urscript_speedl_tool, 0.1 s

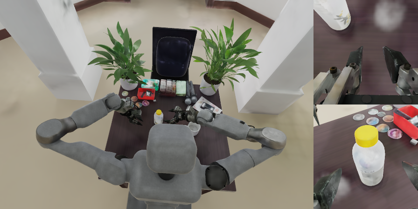R 86 1092 592, -75 57 34, 42 1 91, 87. L -90 1093 535, 53 85 -4, -8 0 -100, 30. Camera 1245, 1 85 53, 100 -1 0

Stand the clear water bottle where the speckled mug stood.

speedl(in_tool([0.002, 0.009, -0.016, 0.00, 0.00, 0.00]), a=5) # right
rq_move(0) # right
speedl(in_tool([0.000, 0.000, 0.000, 0.00, 0.00, 0.00]), a=5) # left
rq_move(167) # left
